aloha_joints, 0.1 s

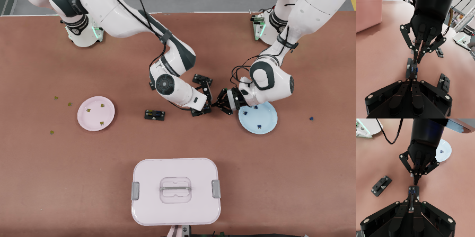R joints 42 49 9 -81 28 138 -76, 449 114 76, -19 43 -88, 96 26 -8, 10. L joints -1 27 -27 -130 -76 147 113, 441 173 57, -7 -73 -67, -90 -24 35, 0. Camera 869 28 1034, -35 -3 -94, -1 100 -2
[-0.009, 0.478, -0.469, -2.272, -1.329, 2.567, 1.967, 0.00, 0.738, 0.847, 0.154, -1.411, 0.489, 2.413, -1.330, 0.11]

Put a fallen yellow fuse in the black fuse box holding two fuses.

[-0.031, 0.413, -0.513, -2.290, -1.298, 2.600, 2.032, 0.20, 0.728, 0.738, 0.134, -1.537, 0.502, 2.410, -1.238, 0.40]
